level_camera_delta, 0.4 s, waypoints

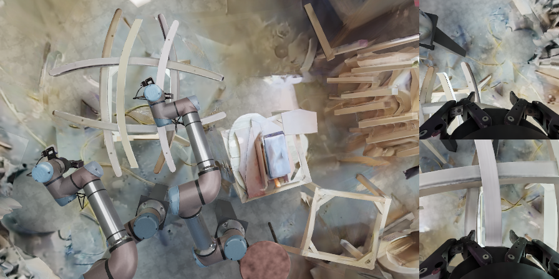R -172 1776 85, 0 100 0, -100 0 4, 87. L -584 1601 -235, 0 100 0, -100 0 7, 87. Camera 2285, 5 100 -8, 100 -5 0

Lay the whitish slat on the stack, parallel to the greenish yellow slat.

R499405502500500500501 L500500500500500500501
